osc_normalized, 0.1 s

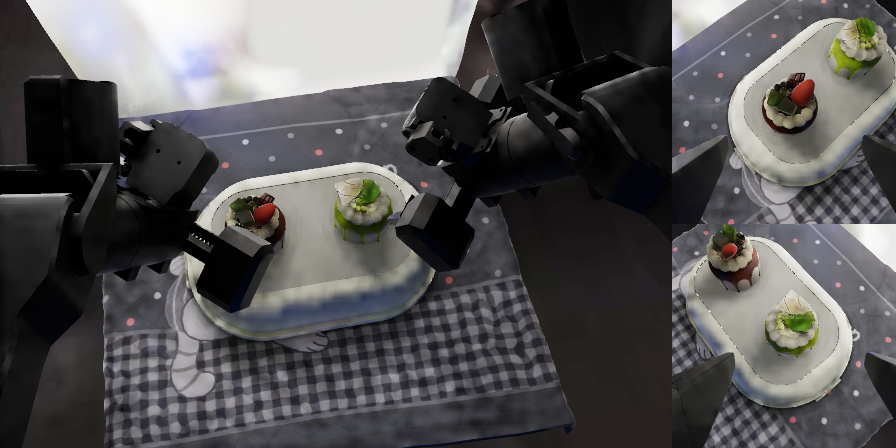R 453 -80 188, 36 45 -82, 79 -62 0, 85. L 445 128 190, 43 -38 -82, -66 -75 0, 86. Camera 168 53 691, 45 -8 -89, -17 -99 0

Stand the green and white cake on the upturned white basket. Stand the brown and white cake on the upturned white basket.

[0.004, -0.001, -0.003, 0.000, 0.000, 0.000, -1.00, 0.005, 0.000, -0.004, 0.000, 0.000, 0.000, -1.00]
